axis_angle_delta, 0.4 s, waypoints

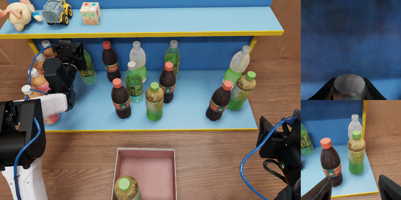R 263 -334 280, 95 -10 -28, -10 -99 0, 51. L 640 256 214, 99 -11 8, -11 -99 1, 29. Camera 24 -21 741, 56 0 -83, -2 -100 -1

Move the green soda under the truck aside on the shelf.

right position: 0.0 0.0 0.0; rotation: 0.90 0.44 0.01 0.1; gripper: 5.1
left position: -6.3 -1.3 3.0; rotation: 0.01 -0.41 -0.91 2.8; gripper: 0.0
